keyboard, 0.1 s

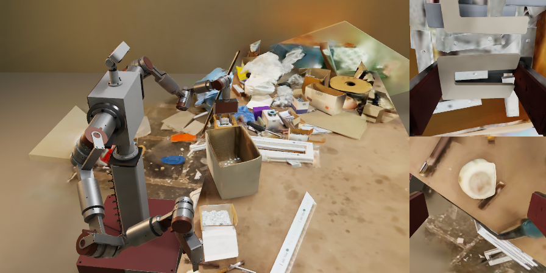R -55 1170 875, 5 100 2, 46 0 -89, 83. L 132 1237 1972, 0 100 -1, 99 0 15, 53. Camera 1311, 0 56 83, 100 0 0

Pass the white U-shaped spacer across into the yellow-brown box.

L> z16
